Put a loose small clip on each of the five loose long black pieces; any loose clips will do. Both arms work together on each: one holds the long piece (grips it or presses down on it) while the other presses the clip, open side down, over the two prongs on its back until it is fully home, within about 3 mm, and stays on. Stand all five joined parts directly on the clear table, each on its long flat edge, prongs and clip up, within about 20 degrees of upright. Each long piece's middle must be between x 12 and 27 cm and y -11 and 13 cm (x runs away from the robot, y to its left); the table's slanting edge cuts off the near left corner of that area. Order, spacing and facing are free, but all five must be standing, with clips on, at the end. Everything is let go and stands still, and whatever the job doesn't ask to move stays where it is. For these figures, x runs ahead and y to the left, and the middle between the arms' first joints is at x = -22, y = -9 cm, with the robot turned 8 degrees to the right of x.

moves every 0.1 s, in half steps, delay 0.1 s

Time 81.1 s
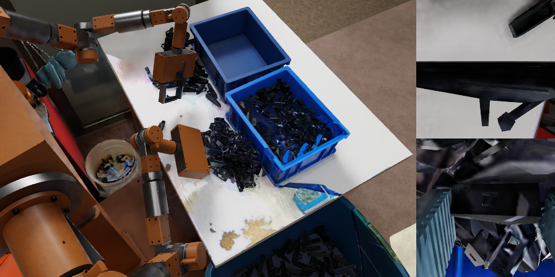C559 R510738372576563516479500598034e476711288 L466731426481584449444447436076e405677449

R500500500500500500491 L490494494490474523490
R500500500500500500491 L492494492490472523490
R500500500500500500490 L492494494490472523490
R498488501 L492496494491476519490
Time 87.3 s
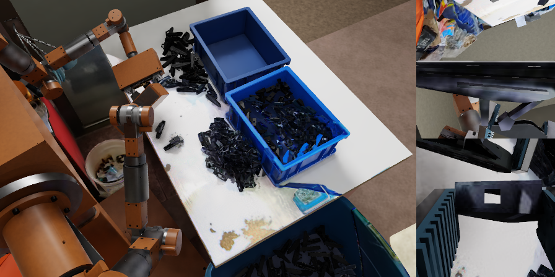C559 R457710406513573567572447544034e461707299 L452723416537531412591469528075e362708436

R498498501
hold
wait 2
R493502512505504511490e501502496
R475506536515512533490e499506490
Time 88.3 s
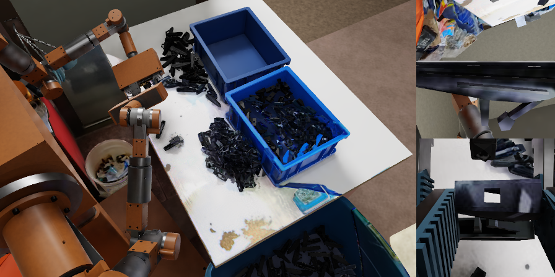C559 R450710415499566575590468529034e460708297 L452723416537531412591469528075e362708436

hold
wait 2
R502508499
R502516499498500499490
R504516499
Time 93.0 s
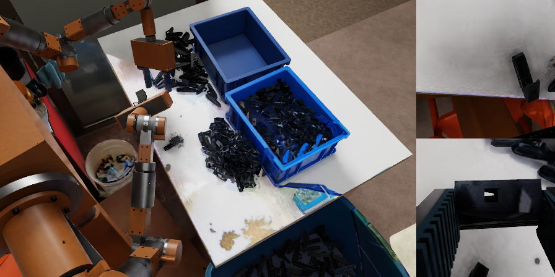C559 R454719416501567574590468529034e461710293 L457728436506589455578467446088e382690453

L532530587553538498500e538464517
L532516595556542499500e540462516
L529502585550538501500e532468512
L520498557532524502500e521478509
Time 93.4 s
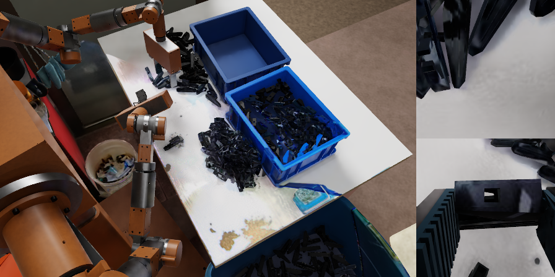C559 R454719416501567574590468529034e461710293 L462734455500600490559492420088e388684456

L510496522513510501500e507490504
L503498503
hold
hold
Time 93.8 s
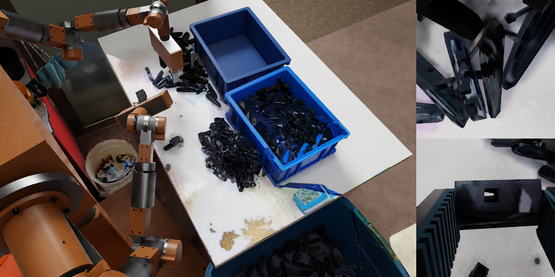C559 R454719416501567574590468529034e461710293 L464733460499600500553501415088e390681457

hold
R512498497499502504490
R523496494500504506490
R529498492500506506490
R526498491498506509490
R523496492498506507490
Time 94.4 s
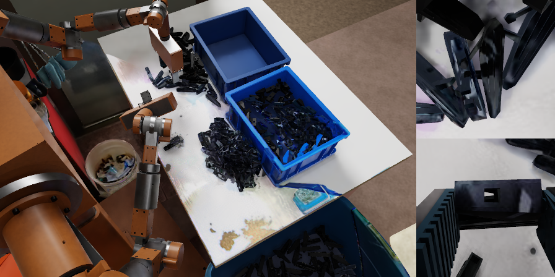C559 R458720414499568573593473526034e462710293 L464733460499600500553501415088e390681457

R523502494498506507490
R523508492498504509490
R526510491498506509490
R526510491498506509490
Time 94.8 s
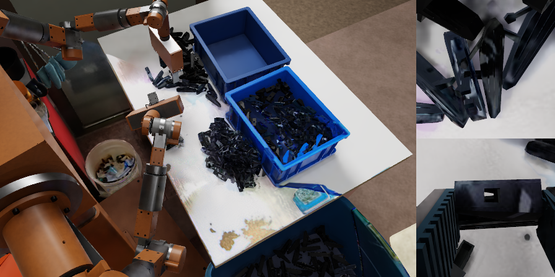C559 R463720412498569573595478523034e464711292 L464733460499600500553501415088e390681457

R524510489498506509490
R526512489498506507490
R523510492500506506490
R521512492500504506490 L493504498500500500460
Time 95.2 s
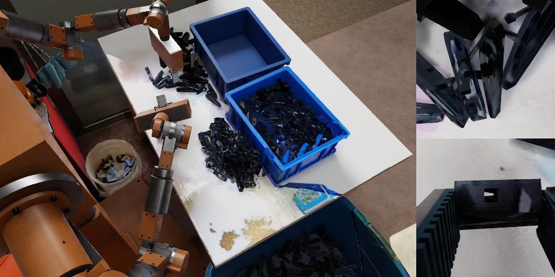C559 R468722410497569572597483519034e466711290 L464733460499600500553501415088e390682457

R521518492498504507490 L488508493500500500460
R523520492498506507490 L485512492500502500460
R521518492498504507490 L485512492500502500460
R521520492498504507490 L485512492500500500468
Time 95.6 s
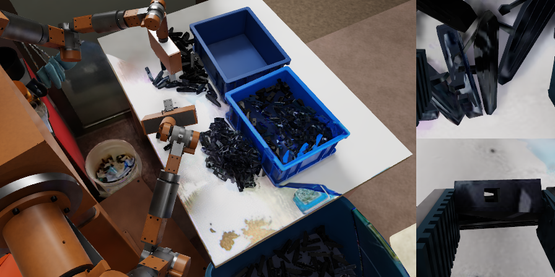C559 R472726408496570571598489517034e467712288 L463734458500600500551500414042e388683457

R521520492500506506490 L487512491498500501481
R519518493500504506490 L487512491498500501492
R517520493498504507490 L485512490
R519522495497504505490 L482514488
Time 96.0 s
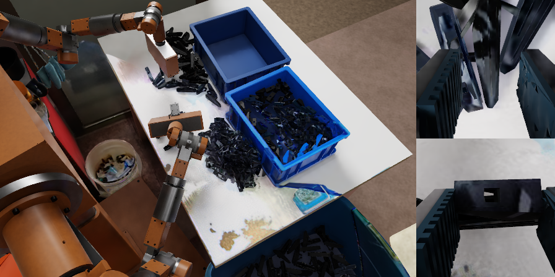C559 R476730407495571570599494514034e468713286 L460737456500600500551500414024e385685456

R517522493499504504490 L482514488500502500500
R517522493500504506490 L484514488
R513520494499502504490 L487512489
R513520494499502504490 L490516492
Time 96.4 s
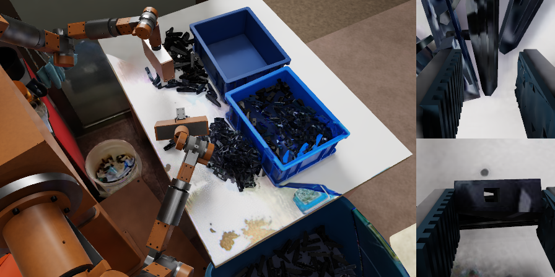C559 R479734406494571570599497512034e469714284 L457739454500600500551500414023e382688455

R513524494499504504490 L492520494
R511520495 L495516495
R503516497 L497516497
R502518499 L498516501
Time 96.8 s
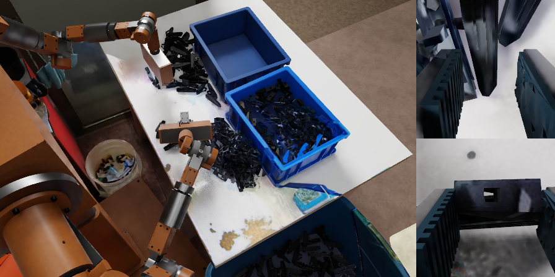C559 R481738405494571570600499510034e469714282 L456743453500600500551500414023e380689455

R500516500 L498516501
R499512498 L500512500
R498510499 L499506498
R498510501
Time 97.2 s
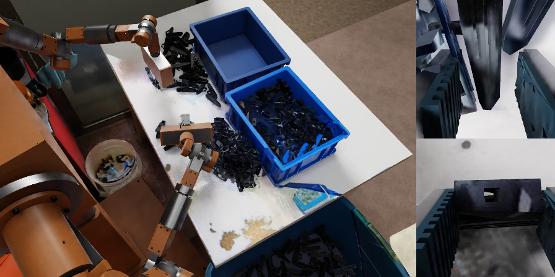C559 R481741405494571570600499509034e469715281 L456745453500600500551500414023e380690454

R500504500498500501514 L500500500499502498477
R500502500498500501514 L500500500499500498477
R500500500501500502508 L501500502500500500487
L500500500500500500490
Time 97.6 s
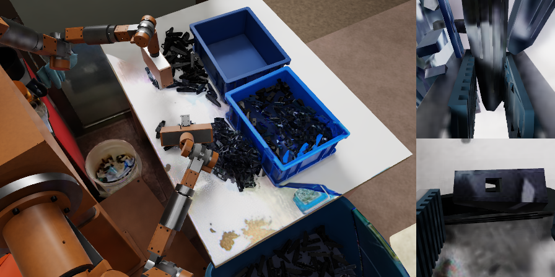C559 R481741405493571570600500510047e468715281 L455745453500600500551500414011e379690454

R502490499 L500500500500500500490
R504478499 L500500500500500500490
R504478499
R501476498 L498492501
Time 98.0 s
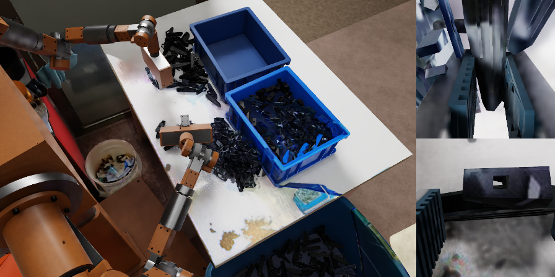C559 R481740404492572569600501510047e469714282 L455745453500600500551500414011e379690454

R499474496 L500482500
R499472498 L502480501
R499476498 L501484502
R501474498 L501478502
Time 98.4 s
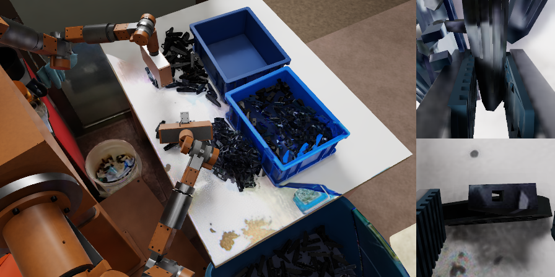C559 R481734404493571570600501510047e469714283 L455743453500600500551500414011e380690455

R501472496 L500474500
R501470496 L502472499
R501476496 L502476499
R500488500 L501486502
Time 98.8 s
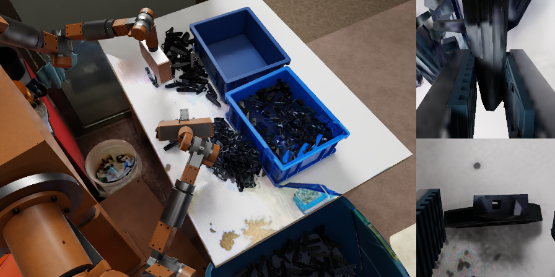C559 R481729403493571570600501510047e470713284 L455737453500600500550500414011e381688456

L501496502
hold
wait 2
R503500495499498496500e502500499
R511502487496492486500e507500496
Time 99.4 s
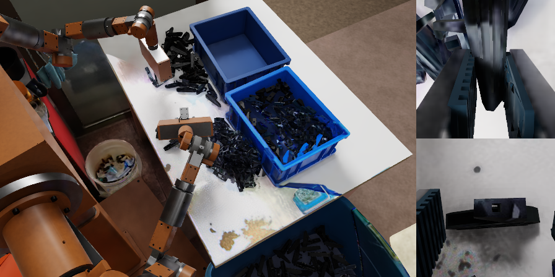C559 R481729403493572570600500510047e470713284 L455737453500600500550500414011e381688456

R522504473493486475500e514502492
R532506458489480466500e520502488
R540508448485472459500e525502485
R550506439483468453500e530502481
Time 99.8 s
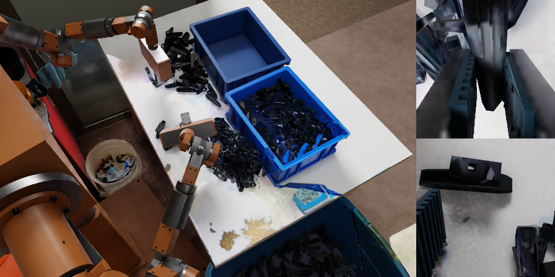C559 R487730394501578563594478526047e474714282 L455737453500600500550500414011e381688456

R556502431480466449500e534502478
R558500424476464449500e535502478
R558496422474464449500e535500476
R557492420472466452500e533500477
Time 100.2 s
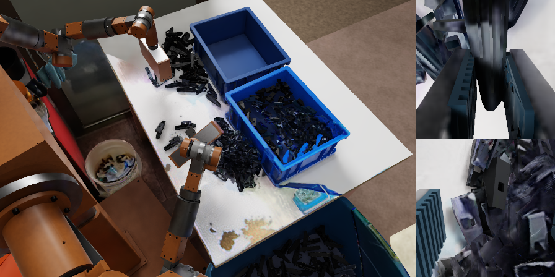C559 R498730380515584552573455551047e480714279 L455737453500600500550500414011e381688456

R553490421473468455500e533500477
R549488427473472462500e531498477
R542488435475476468500e526498482
R533488447479480475500e521498484
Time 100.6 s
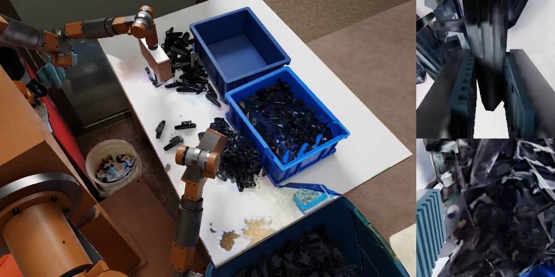C559 R509729364531586540543450575047e486714274 L455737453500600500550500414011e381688456

R524490460485486481500e515498488
R515494477491492488500e510500491
R506498490496496495500e503500497
hold
